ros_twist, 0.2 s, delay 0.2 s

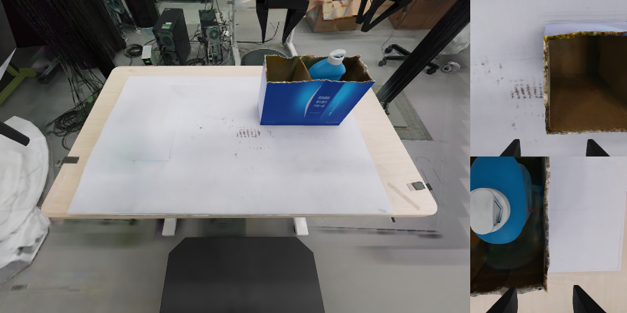R 668 -259 242, 1 19 -98, 100 -1 0, 33. L 619 -56 238, 6 -1 -100, -3 -100 1, 39. Base. Camera 219 26 434, 50 0 -87, 0 -100 0

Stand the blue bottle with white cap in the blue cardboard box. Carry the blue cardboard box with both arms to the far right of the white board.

finished: true
